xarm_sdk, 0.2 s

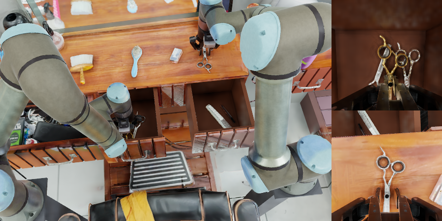R 552 -250 221, -1 0 -100, 6 100 0, 31. L 320 108 44, 0 0 -100, 0 100 0, 12. Camera -260 -21 1334, 45 -3 -89, -11 -99 -2
right.set_servo_cartesian([552.2, -250.1, 221.4, -179.8, -0.3, 176.3])
right.set_gripper_position(298)
left.set_servo_cartesian([320.2, 108.2, 43.9, 179.9, 0.0, -179.7])
left.set_gripper_position(116)

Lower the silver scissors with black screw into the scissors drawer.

right.set_servo_cartesian([552.3, -250.0, 219.3, -179.6, -0.5, 176.3])
right.set_gripper_position(301)
left.set_servo_cartesian([320.4, 107.1, 37.9, 180.0, 0.0, -179.6])
left.set_gripper_position(2)
